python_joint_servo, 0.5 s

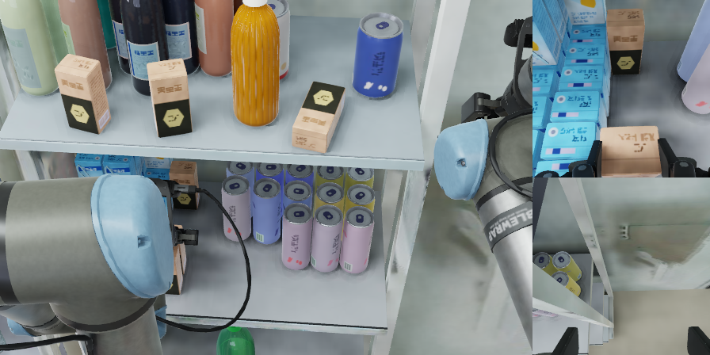R joints -73 -54 -111 -78 82 16, 375 -342 442, 50 -1 -87, -2 -100 0, 88. L joints -81 -88 -156 13 85 7, 420 188 106, 64 0 -77, 0 -100 0, 48. Camera -419 -55 1145, 69 5 -72, 7 -100 0
right.servo_j([-1.275, -0.943, -1.932, -1.358, 1.439, 0.281])
right.gripper.move(0.088)
left.servo_j([-1.413, -1.540, -2.726, 0.220, 1.492, 0.116])
left.gripper.move(0.048)

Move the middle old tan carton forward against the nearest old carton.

left.servo_j([-1.406, -1.542, -2.731, 0.226, 1.482, 0.129])
left.gripper.move(0.065)
